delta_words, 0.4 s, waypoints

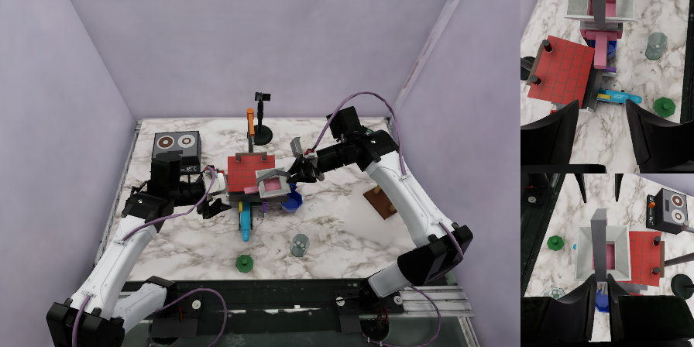R 89 642 423, -89 45 -7, -20 -24 95, 12. L -83 702 396, 86 40 32, 25 21 -94, 59. Camera 954, 1 83 56, 100 -2 0

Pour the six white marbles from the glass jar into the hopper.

R right 5 down 5 away 5 cw 2 tipright 2 close 12 L right 29 down 46 near 37 tipnear 2 ccw 13 tipright 5 open 9
